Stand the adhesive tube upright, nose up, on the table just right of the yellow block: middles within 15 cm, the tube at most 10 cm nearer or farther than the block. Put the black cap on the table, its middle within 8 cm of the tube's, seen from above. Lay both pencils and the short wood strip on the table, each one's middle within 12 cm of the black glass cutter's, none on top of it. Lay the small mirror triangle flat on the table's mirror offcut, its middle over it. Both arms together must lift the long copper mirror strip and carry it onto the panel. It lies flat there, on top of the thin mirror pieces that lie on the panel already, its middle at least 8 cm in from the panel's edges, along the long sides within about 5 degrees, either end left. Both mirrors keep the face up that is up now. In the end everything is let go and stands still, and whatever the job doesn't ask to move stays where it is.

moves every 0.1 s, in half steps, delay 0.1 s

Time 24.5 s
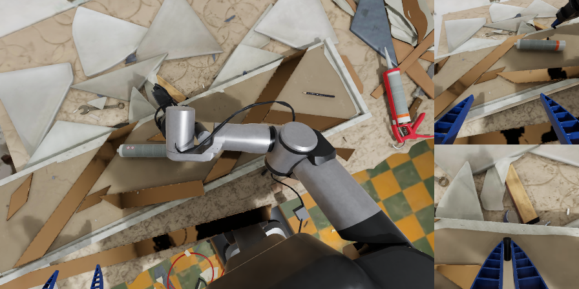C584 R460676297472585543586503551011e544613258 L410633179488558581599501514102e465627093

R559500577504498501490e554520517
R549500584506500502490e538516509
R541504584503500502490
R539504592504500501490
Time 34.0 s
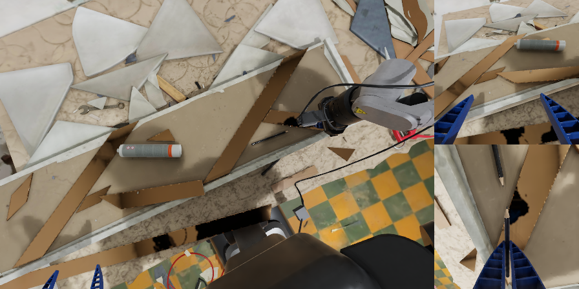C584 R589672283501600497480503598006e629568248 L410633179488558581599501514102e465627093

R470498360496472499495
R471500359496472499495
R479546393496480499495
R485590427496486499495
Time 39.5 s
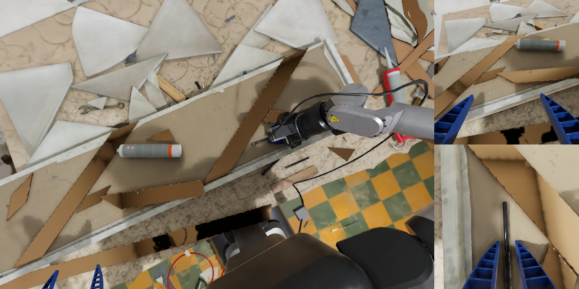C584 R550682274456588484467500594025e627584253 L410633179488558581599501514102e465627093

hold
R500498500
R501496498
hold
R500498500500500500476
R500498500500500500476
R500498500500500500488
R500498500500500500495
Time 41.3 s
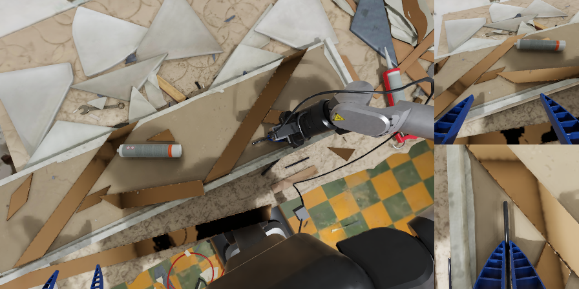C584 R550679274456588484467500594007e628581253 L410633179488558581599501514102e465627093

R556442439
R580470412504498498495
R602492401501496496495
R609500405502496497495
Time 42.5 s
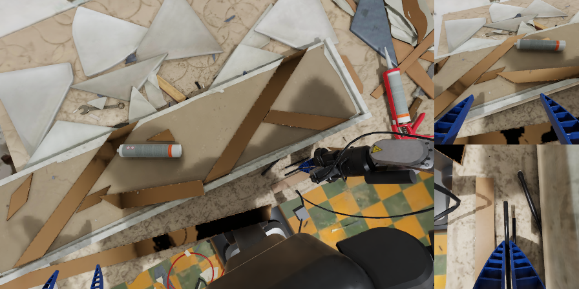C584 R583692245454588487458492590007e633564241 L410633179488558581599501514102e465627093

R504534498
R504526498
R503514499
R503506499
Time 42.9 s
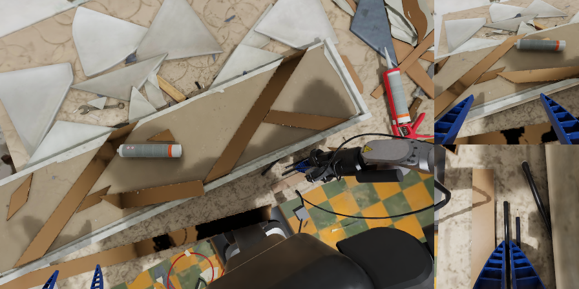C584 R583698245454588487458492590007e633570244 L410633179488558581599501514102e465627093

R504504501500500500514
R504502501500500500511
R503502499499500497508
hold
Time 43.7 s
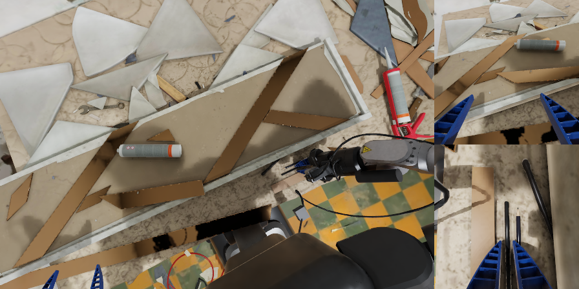C584 R584698245455588486458492591017e633571244 L410633179488558581599501514102e465627093

hold
hold
hold
R500486500 L496502517503506502500
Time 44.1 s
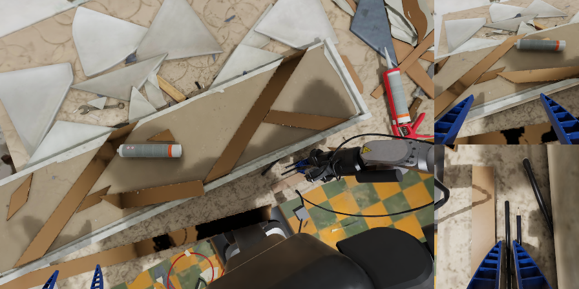C584 R584699245455588486458493591017e633570244 L410633179488558581599501514102e464626094

R500474500 L489504534506514502500
R499450502 L477510569512526504491e443486516
R499432502 L469512595518538505491e419482529
R501432503 L471524613518546505488
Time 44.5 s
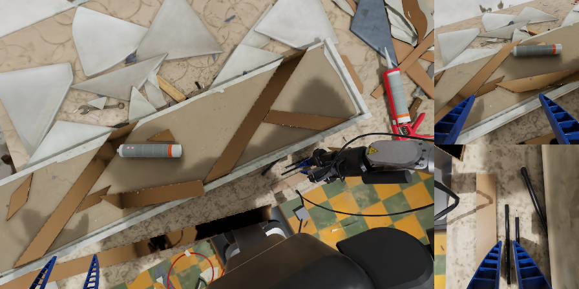C584 R584691244455588486458493591017e633565241 L407634189498552585600505499097e456626098

R501440503 L470524625520552509492
R498458503 L481524633517556514487e381480610
R498472503 L489526633510558517491e385460625
R497486501 L501534622501558523493
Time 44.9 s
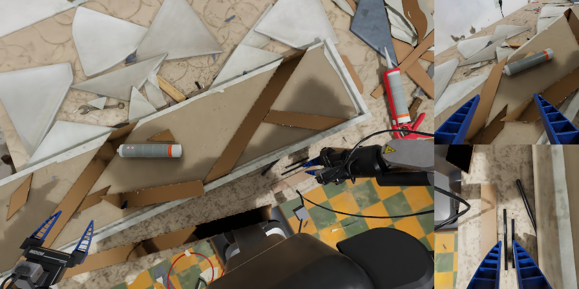C584 R584681245455588486458493590017e632555235 L402639214527542586591517463081e434624116

R499494502 L514534617496558527500
L530532605490556532500
L539530595487554537500e464444633
L549532584484552540500e482444618
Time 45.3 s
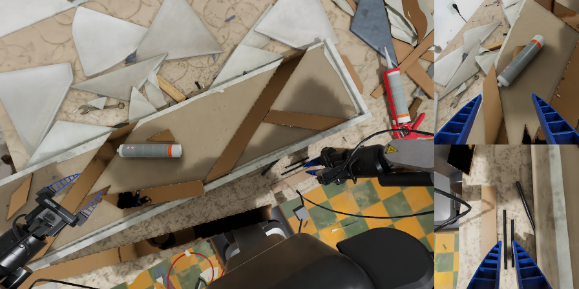C584 R584680245455588486458493590017e632554234 L406648236550555568563531429077e420616145

L550536576482548541500
L552536572483546539500
L552536570484544537500
L539536549486538531500
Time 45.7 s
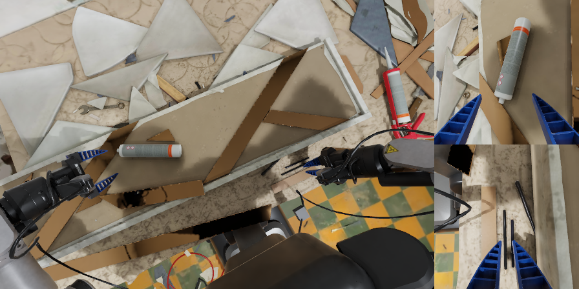C584 R584680245455588486458493590017e632554234 L416656251550576542525534409077e419607168

L529536532487530525500
L514530515492520519500
L512522508495514511500
L503512502497506505500
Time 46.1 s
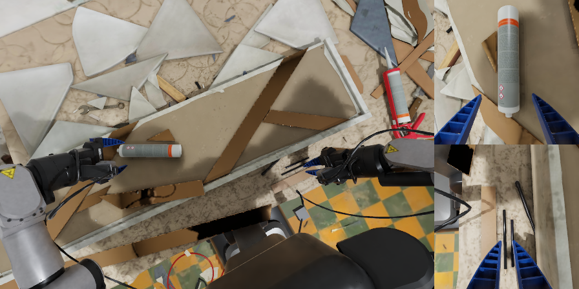C584 R584680245455588486458493591017e632554234 L421663257543586527502529404077e424603181

L502504501e499488502
Le495490497
L494500498
hold
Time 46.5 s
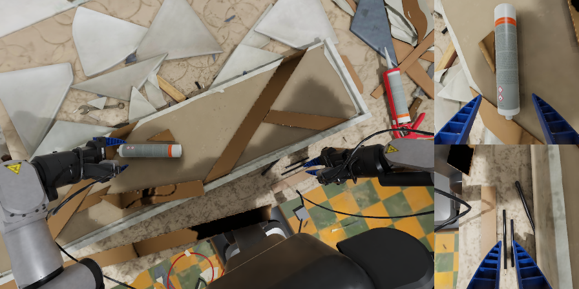C584 R584680245455588486458493591017e632554234 L421664257543587525500528404077e424601183

hold
hold
hold
hold
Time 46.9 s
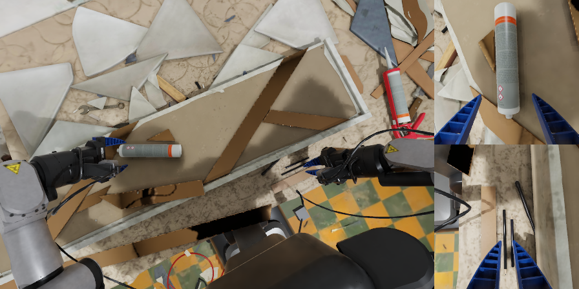C584 R584680245455588486458493591017e632554234 L421663257542587525500528404077e424602183

hold
L508512503
L513524506
L525542510500500500495
L531554514
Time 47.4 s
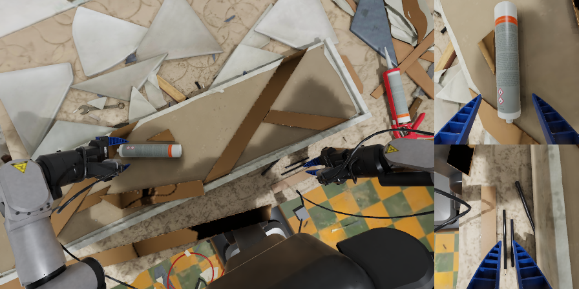C584 R584680245455588486458493591017e632554234 L423666258542587526500529404076e425603183

L533556513
L531552512e505512503
L522538508500498500500e502504501
L511526502
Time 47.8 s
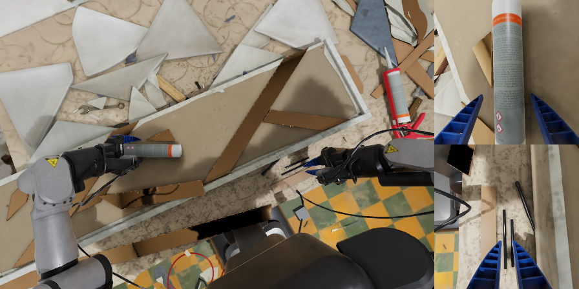C584 R584680245455588486458493591017e632554234 L429677261543586527501529404073e426607184

L504510501
L503504499
L500502500499500502460
L498502499499500502460
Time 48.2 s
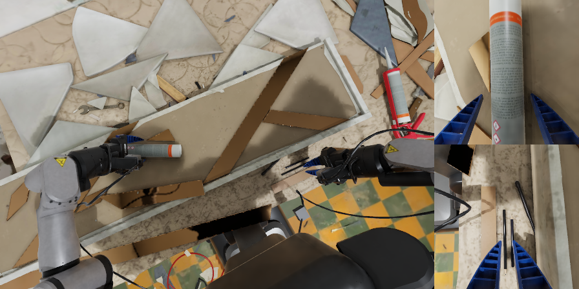C584 R584680245455588486458493591017e632554234 L430679261542587526501529404066e426608183

L500500500500500500460
L500500500500500500460
L500500500500500500460
L500500500500500500460
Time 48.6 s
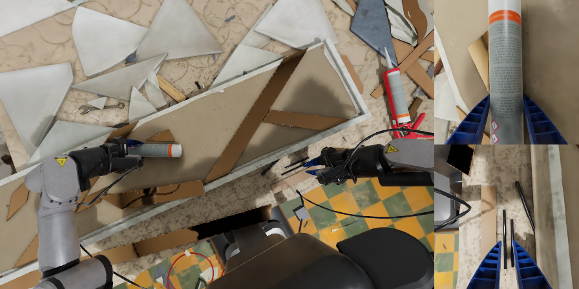C584 R584680245455588486458493590017e632554234 L430679261542587526501528404047e426607183

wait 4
L500484500
L500466500
L509434523509508508490
L519414542516514516490
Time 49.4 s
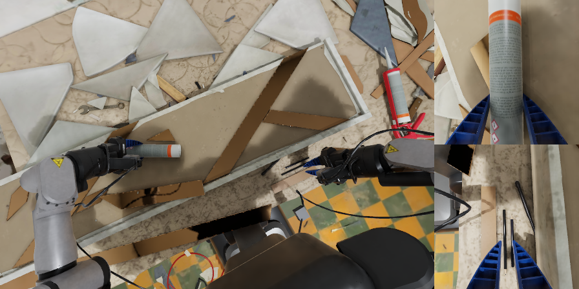C584 R584680245455588486458493590017e632554234 L430675261541587526500528404047e425606183

L533418571528526526490
L540434590537534535490
L550444597539538539490
L551448596537538538490
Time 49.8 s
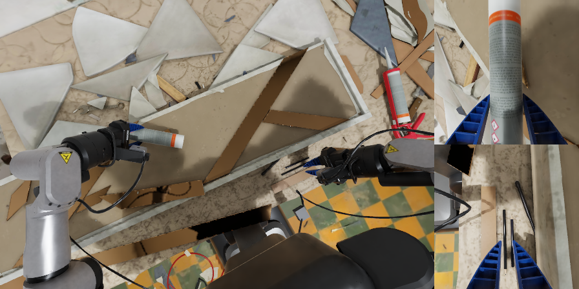C584 R584680245455588486458493590017e632554234 L436660276529588538475545414047e425600185

L547450593537536538490
L547450593538536540490
L550454590538536540490
L550458590536536539490
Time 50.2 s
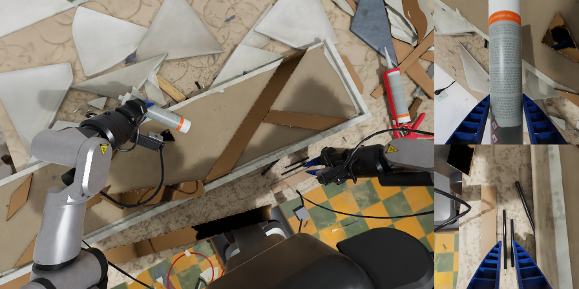C584 R584680245455588486458493590017e632554234 L444652293517583553445552435047e429598191

L548466586535534541490
L546470585537532542490
L543478578535532544490
L543486576534530543490
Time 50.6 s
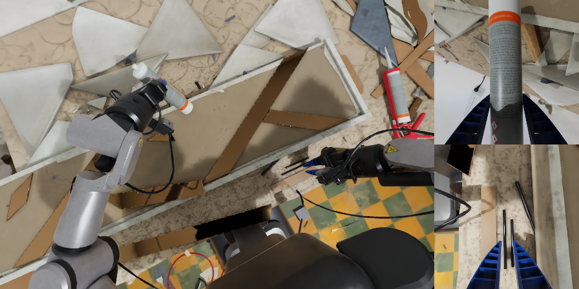C584 R584680245455588486458493590017e632554234 L455644314509569572414542470047e436598198

L539494570533530544490
L540498566534530545490
L534508557530524540490
L531520550525520534490
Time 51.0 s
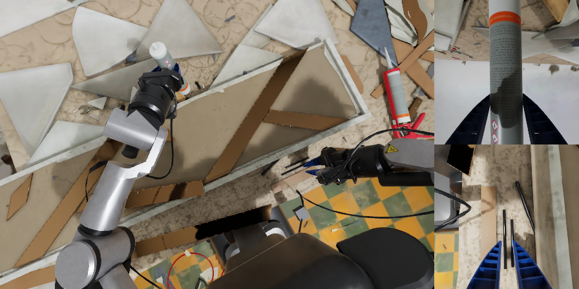C584 R584680245455588486458493590017e632554234 L463642328506551586401516498047e443602203

L521544534516514523490
L511560520510508514490
L502570508503504507490
L499570502
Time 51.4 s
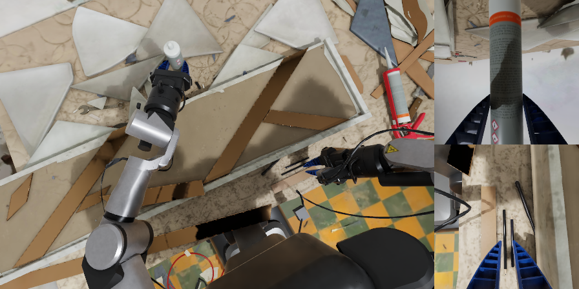C584 R584680245455588486458493590017e632554234 L466649334507542590400501508047e450608207

L498550499e523530501
L498536499e517524500
L499514502
hold
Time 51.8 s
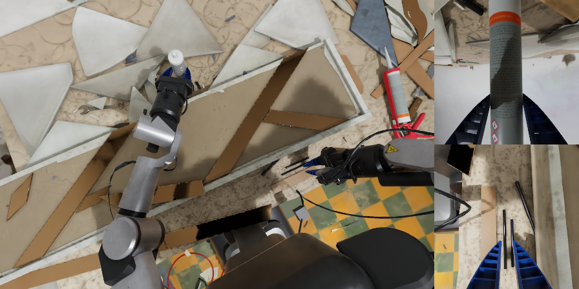C584 R584680245455588486458493590017e632554234 L466661334508543590400500508047e455614207

hold
hold
L502500501
L502504501
L500506500
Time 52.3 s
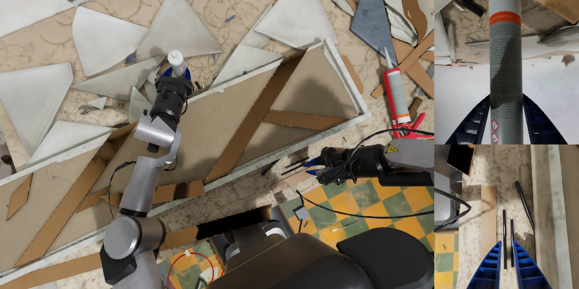C584 R584680245455588486458493590017e632554234 L466661335508542590400500508047e456614208

L500506500
L500506500
L500506500
L500508500
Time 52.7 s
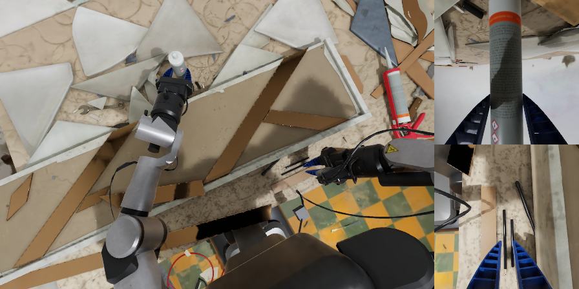C584 R584680245455588486458493590017e632554234 L466662335508542590400500508047e456614208

L500506500
L500506500
L500506500
L500508500
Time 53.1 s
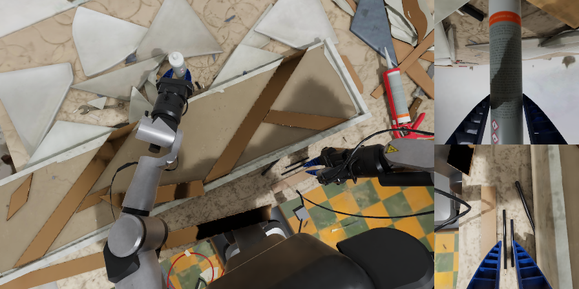C584 R584680245455588486458493590017e632554234 L466663335508542590400500508047e457615208

L500500500
hold
hold
hold
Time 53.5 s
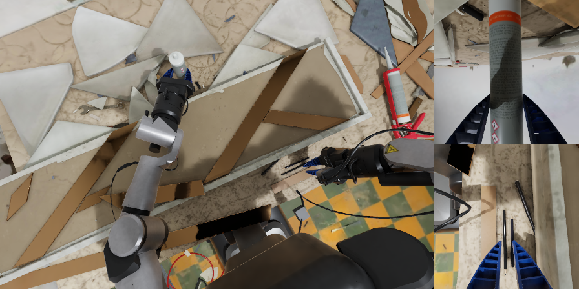C584 R584680245455588486458493590017e632554234 L467663335508542590400500509047e457614208

L500500500501500498534
L499500502501500498534
L497502501500500500529
L498502499501500503509
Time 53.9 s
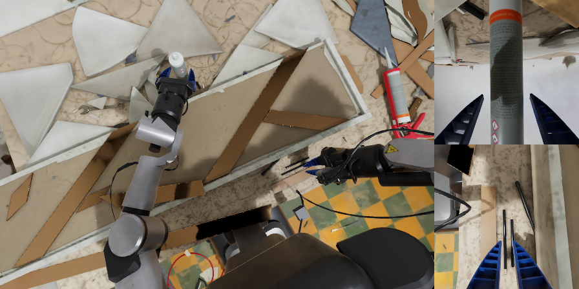C584 R584680245455588486458493590017e632554234 L467663335508542591400501508075e457614208

hold
hold
hold
hold
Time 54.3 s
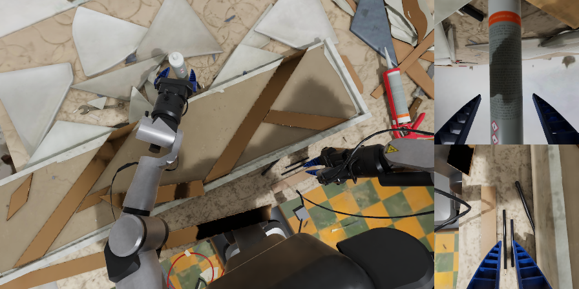C584 R584680245455588486458493590017e632554234 L466664335508542591400500508079e457615208

hold
hold
hold
hold
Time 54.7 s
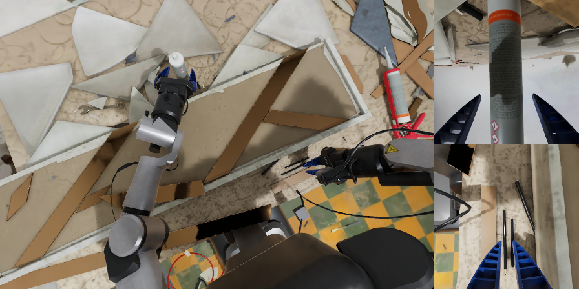C584 R584680245455588486458493590017e632554234 L467663335508542591400500509079e457615208

hold
L499494484
L497486469
L487472438501498496500
L484464414499498494500
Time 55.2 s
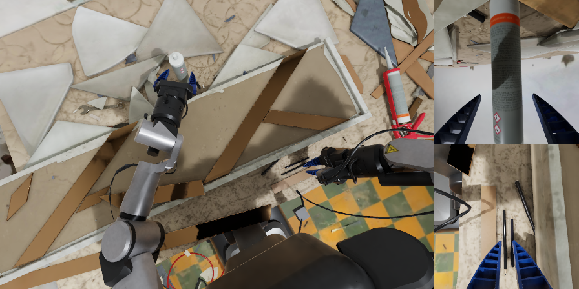C584 R584680245455588486458493590017e632554234 L466661330508542590400500509079e451619202

L459476394492490487500
L442490387486484481500
L428500385486480478500
L427502387484478477500
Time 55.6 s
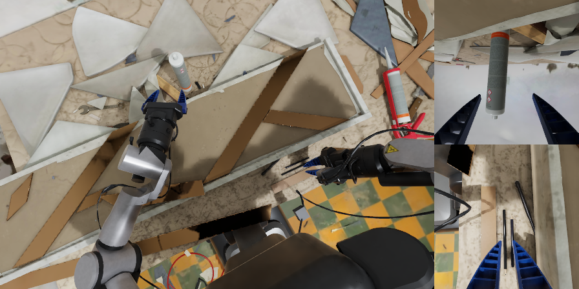C584 R584680245455588486458493590017e632554234 L457657309505547588401511499079e435623184

L428504385483478476500
L427502387484480477500
L427504387484478477500
L426504386483478476500e468472402
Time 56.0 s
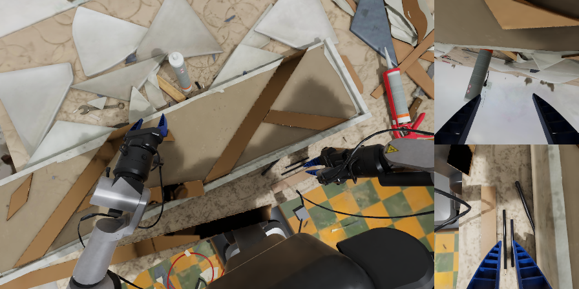C584 R584680245455588486458493590017e632554234 L445658289501556583405525484079e425621167

R498482499498502503500 L431504385483478476500
R498464499 L430504384481476478500
R464454517493502507500 L433506381480474479500
R426450529489502512500 L432506380482472480500
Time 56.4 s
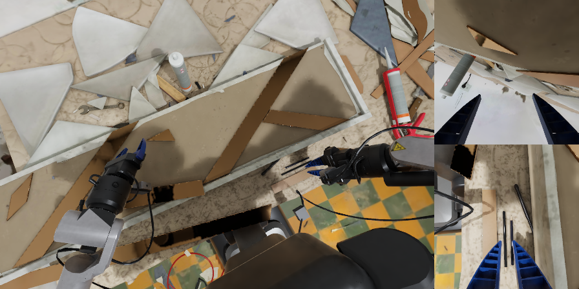C584 R584676245454587486459493591017e632552232 L430659265499566575415539465079e418614148

R395470547490502515514 L437510379482472480500
R379488553490502515514 L439510378479472481500
R370496551490500515517 L441512377476470481500e512410430
R369498553490500515510 L442512375478468482500e517394444
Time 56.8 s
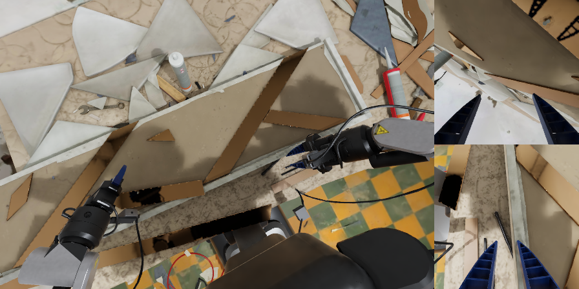C584 R562670254445581479463499593032e631559240 L416661238495577563434545440079e418594129

R367498552491500513514 L450512383480468484500
R417496533496500509509 L470512424484480491500
R415494532496500509505 L478518426482482490500
R446500521495502504500 L481512439487484491500
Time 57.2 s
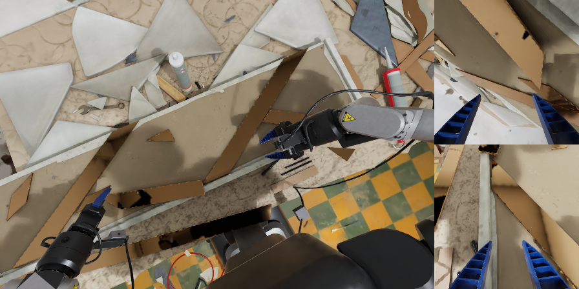C584 R542670262439576475464501593047e629574250 L407662220492584554450543425079e421573124

R414494526497502508509e472566534 L467506417487472487500e524544444
R391500534495504504509e449584545 L458510388479464485500e526518452
R361494536494504505512 L456518370473458484500
R359492532498502503508 L458516374473458484500
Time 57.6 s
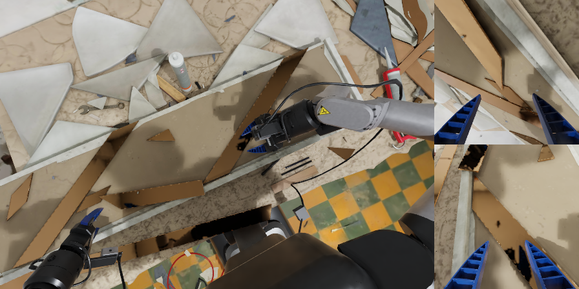C584 R523670269437573474467505594057e620589259 L400665199491592538472534410079e425585112

R359494525501502498500 L460516375471458485500
R360494520502504494500 L461516374471458485500
R358492512504504491500 L461518374473458486500
R359492507507504486500e358518526 L461520374474458485500
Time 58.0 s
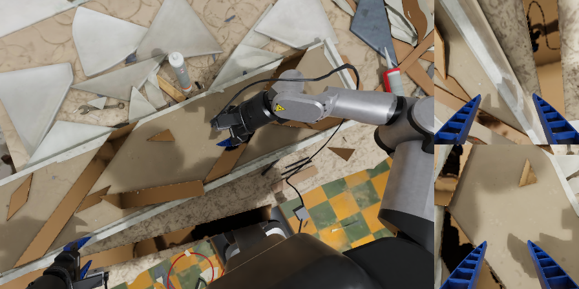C584 R495670274438575476471507596063e598598269 L392668173493599515504515401079e429587107

R359492500510504482500e346510513 L469544394477466487500
R354490497510504482500 L475566413482474490500
R362494495511504484500 L490576452489486495500
R370496498512504482500 L497574483497496498500e480490530
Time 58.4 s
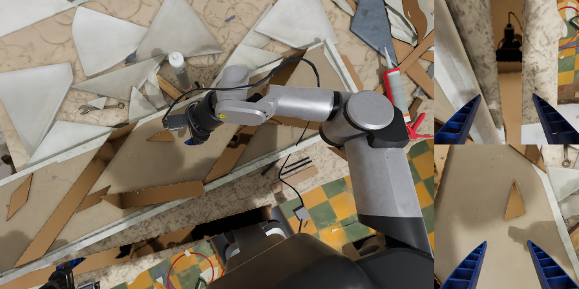C584 R471669275447583483476505597063e571599272 L386677154499600501525501403079e429586107

R399508499510504482500 L501554498e483490525
R419518498509504484500 L502536494
R461528500505504489500 L502516501
R485528497502504494500
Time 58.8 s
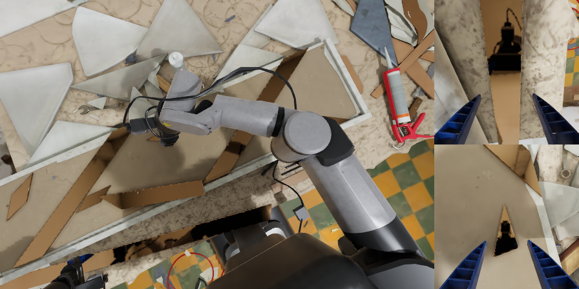C584 R449671275458590490479501598063e540597261 L386688152500600500527500404079e426585111

R502520504
R501510498
hold
hold
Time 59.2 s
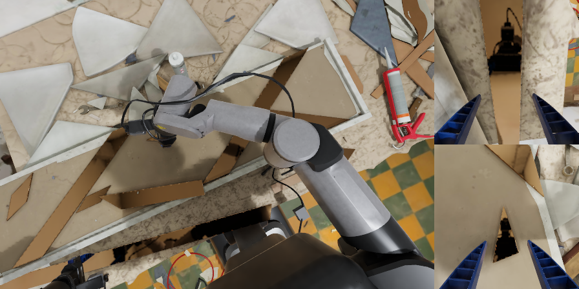C584 R448674275459591491481501598063e536597258 L386689152500600500527500404079e425585111

hold
R500520500500498500500
R498536499500496500500
R501538498
R501532496500498500500
R501518498
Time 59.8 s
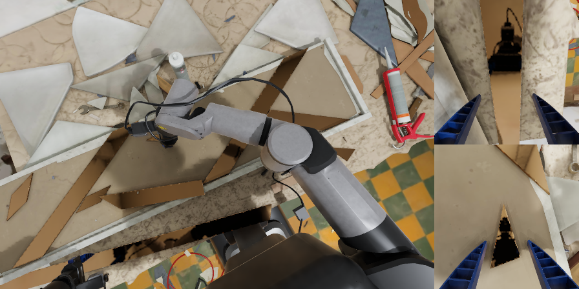C584 R448680275459591491478500598063e535600256 L386689152500600500527500404079e425585111

R501508498
hold
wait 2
R500504500
R500506500
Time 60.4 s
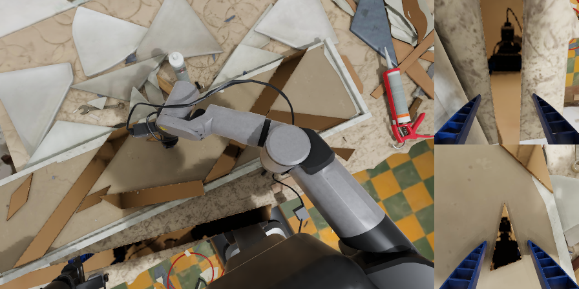C584 R448681275459591491478500598063e534601255 L386689152500600500527500404079e425585111

R500508500
R500508500
R500506500
R500506500
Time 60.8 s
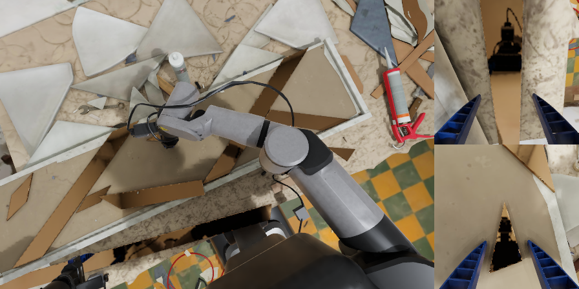C584 R448683275459591491478500598063e534602255 L386689152500600500527500404079e425585111

R500506500
R500508500
R500500500
hold
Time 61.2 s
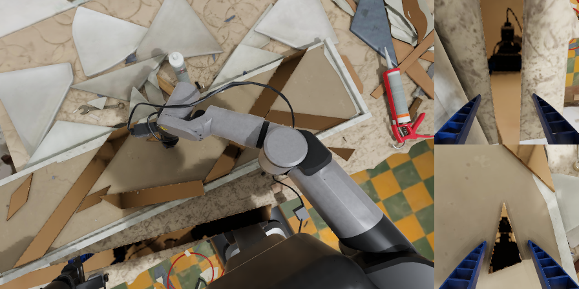C584 R448683275459591491478500598064e534602255 L386689152500600500527500404079e425585111

R500498500
hold
R500500500500500500460
R501500498500500500460
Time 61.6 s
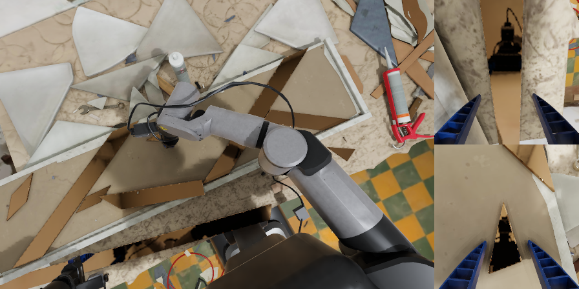C584 R448683275459591491478500598057e533602254 L386689152500600500527500404079e425585111

R501498498500500500460
R502500501500500500464
R501500503500500500464
R500500500500500500464
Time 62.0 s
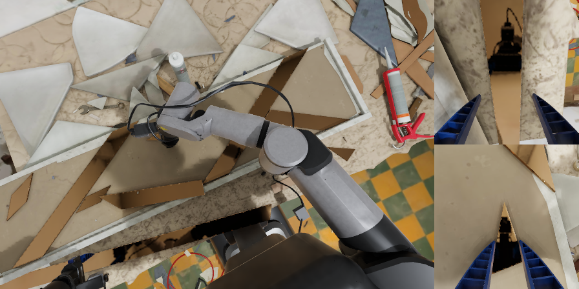C584 R448683275459591491478500597037e534602255 L386689152500600500527500404079e425585111

hold
hold
hold
hold
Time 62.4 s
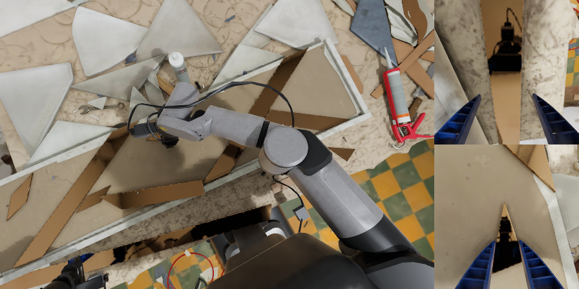C584 R448683275459591491478500597037e534602255 L386689152500600500527500404079e425585111

R502482501500496500490
R502466501500492500490
R524446500499480502490
R553438497499470502490
R595460500502468501490
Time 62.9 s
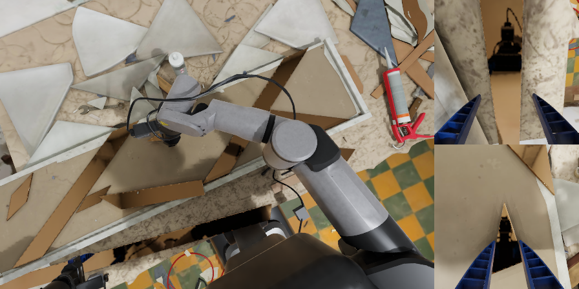C584 R452676274461591486467500595037e539599259 L386689152500600500527500404079e425585111

R620486495500468500490
R637502492498468499490
R634502493500468500490
R634502493500468500490
